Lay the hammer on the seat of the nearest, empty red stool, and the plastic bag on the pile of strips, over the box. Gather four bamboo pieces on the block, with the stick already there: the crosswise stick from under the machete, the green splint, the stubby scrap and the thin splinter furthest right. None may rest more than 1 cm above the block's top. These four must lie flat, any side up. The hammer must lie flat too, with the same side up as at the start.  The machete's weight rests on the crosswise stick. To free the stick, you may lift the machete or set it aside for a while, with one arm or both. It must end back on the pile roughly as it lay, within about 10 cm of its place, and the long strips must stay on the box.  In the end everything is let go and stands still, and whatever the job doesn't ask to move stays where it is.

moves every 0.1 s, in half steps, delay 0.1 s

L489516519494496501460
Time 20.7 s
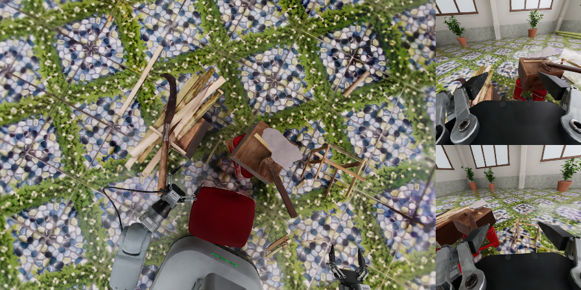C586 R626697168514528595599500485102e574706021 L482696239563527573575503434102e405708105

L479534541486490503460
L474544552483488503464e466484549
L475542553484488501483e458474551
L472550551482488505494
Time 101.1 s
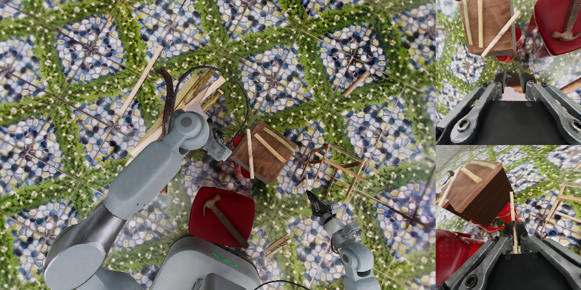C586 R609739213473570567596525512007e636679072 L506699262528596493437513423028e427611201

R467482531502484497494
R457482538501480496494
R444472546502478497494e511472568
R468484532501486496494
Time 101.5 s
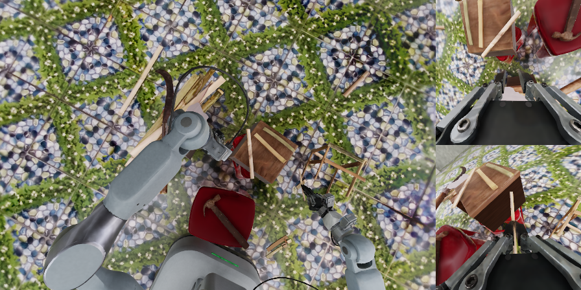C586 R600734221466569564594523525007e638675082 L506699262528596493437513423028e427611201

R464488531499486494494
R452490538498480492494
R440480544501476491494
R465488529499486494494
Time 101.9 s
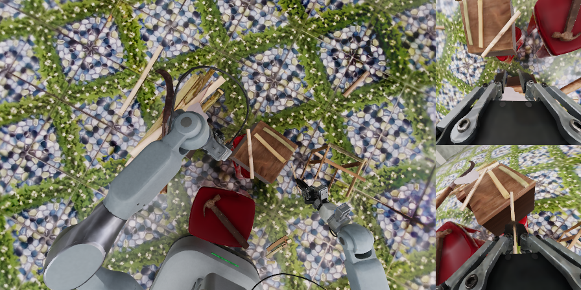C586 R591730228461570560591518538007e639670094 L506699262528596493437513423028e427611201

R463494528498486492494e497464557
R452496535498482489494e494456571
R436488543499476487494
R463494528498486492494
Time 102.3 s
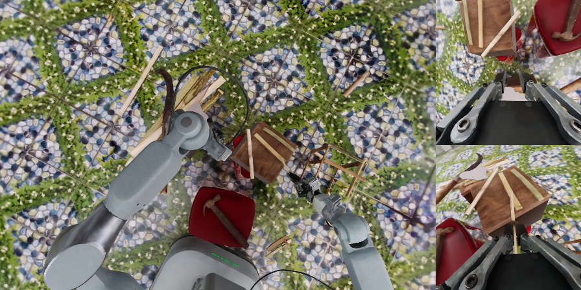C586 R582727235458573555586513549007e638663107 L506699262528596493437513423028e427611201

R465498527497488491494
R454504531496482485494e478450575
R434496539497478483494e467442589
R469498524498488489494
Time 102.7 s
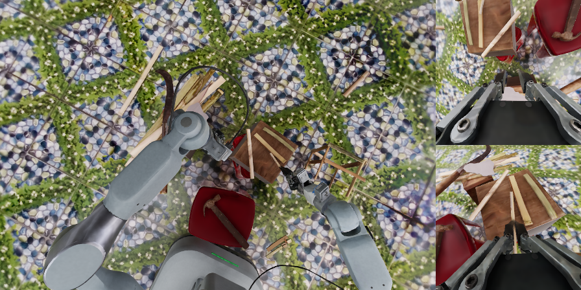C586 R572726242458577548580506559007e634657120 L506699262528596493437513423028e427611201

R471514521497490491494
R462532527496486485494
R452526523496486488494e461462563
R485528511497496493494e479464534
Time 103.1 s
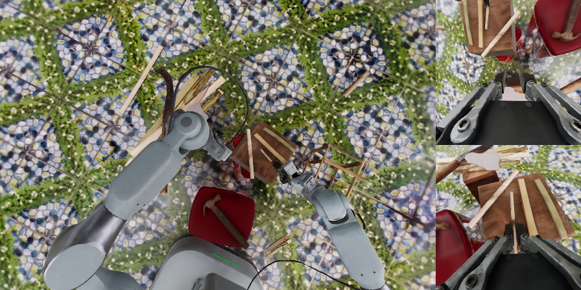C586 R563729247460581543574501567007e629652131 L506699262528596493437513423028e427611201

R511536505
R504530498498500499514
R497514498499498502513
R498508499499500502511
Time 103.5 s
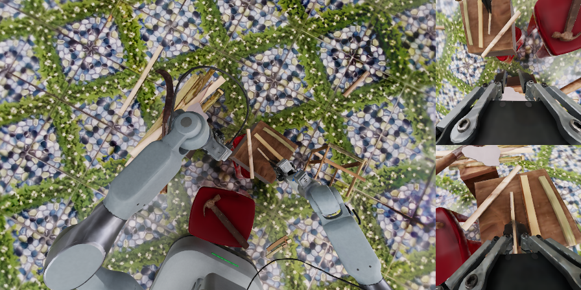C586 R563733248461582542574500568012e626648135 L506699262528596493437513423028e427611201

R498508499
R498508496e498494503
R497506498e498492503
hold
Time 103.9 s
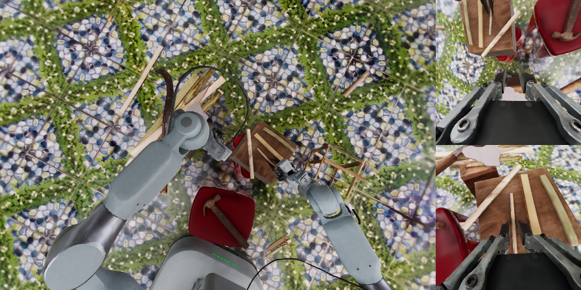C586 R563734248461582542574500568019e626648135 L506699262528596493437513423028e427611201

R502484497
R508468491
R514456487
R513454485e506442487
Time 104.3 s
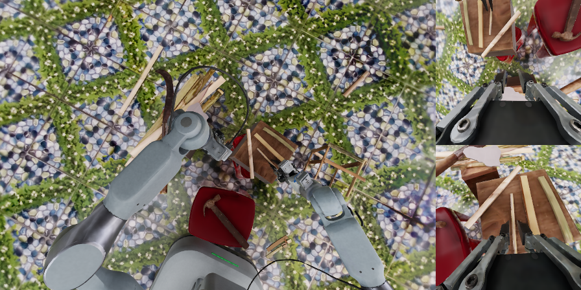C586 R564730247461582542574500568019e627646134 L506699262528596493437513423028e427611201

R507472490e502452494
R508492498
R505506496
R502504497
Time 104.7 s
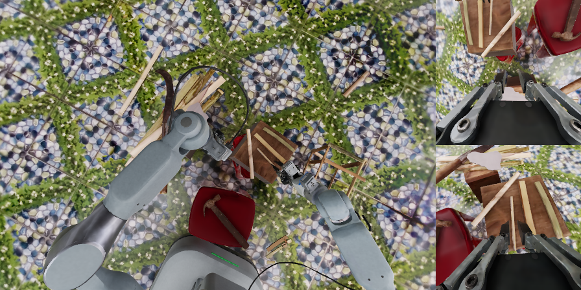C586 R565725245461582542574500568019e628640132 L506699262528596493437513423028e427611201

R502502497
R501502498
R503500499
hold
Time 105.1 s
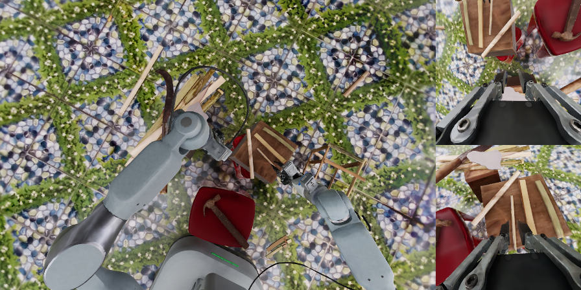C586 R565725245461582542574500568019e628639132 L506699262528596493437513423028e427611201

hold
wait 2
R523498484498510499525
R545496470497518501525
R556498461497524501518
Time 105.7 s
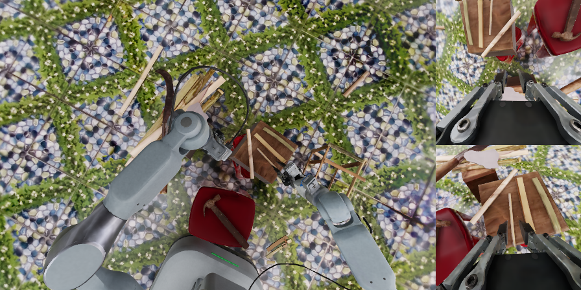C586 R569725243463582543577501564032e629639130 L506699262528596493437513423028e427611201

R553502459496526499505e524480451
R544508457494522501500e518474459
R548516458496522499500
R553524459496526499500
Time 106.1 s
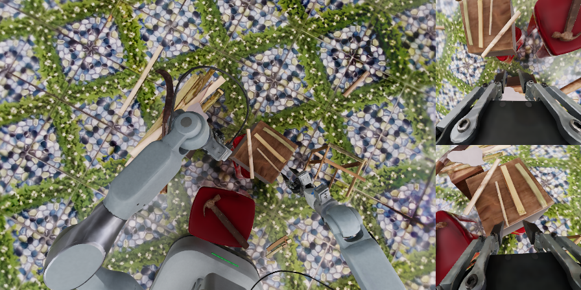C586 R581726236472583547588502548043e635637120 L506699262528596493437513423028e427611201

R541524462496522499500
R534532465497522501500e507488476
R537540465497526501500e506484480
R538540466494524498500
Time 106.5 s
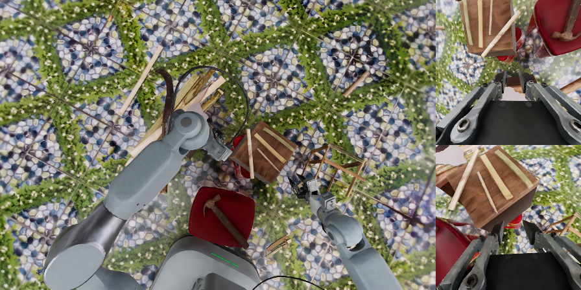C586 R590731229481584550595503531043e638637113 L506699262528596493437513423028e427611201

R530544470496522499500
R528554473497524498500
R526560469496524499500e499502502
R521560473497522501500e496502509
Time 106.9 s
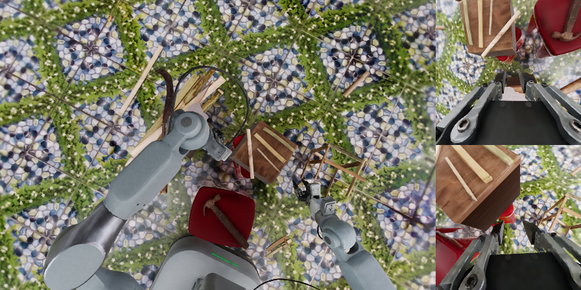C586 R598741224491586551599503512043e639639110 L506699262528596493437513423028e427611201

R523562477497522498500
R521570476496524499500
R507546483496512499500
R509546484496512499500
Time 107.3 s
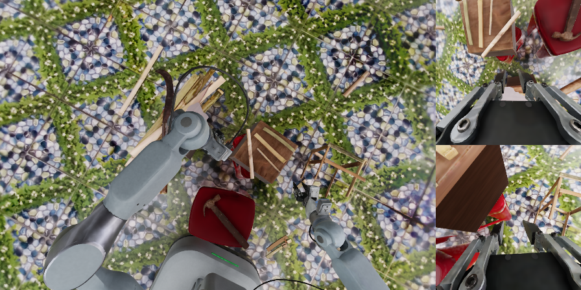C586 R604752219500586550600502496043e639641111 L506699262528596493437513423028e427611201

R517556485497520501500
R521572476497524501500
R514546483497514501500
R511546484496514499500
